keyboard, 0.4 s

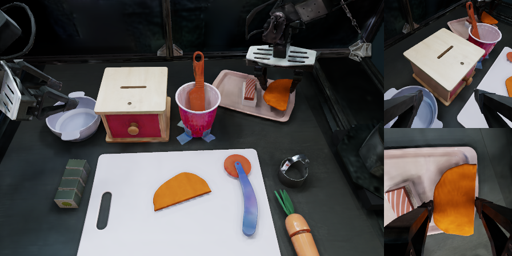R 220 485 552, 20 98 9, 91 -16 -38, 56. L -237 359 392, 64 57 52, 66 -6 -75, 63. Camera 537, 0 76 65, 100 0 0

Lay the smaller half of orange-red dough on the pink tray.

R> f7 w1 x7
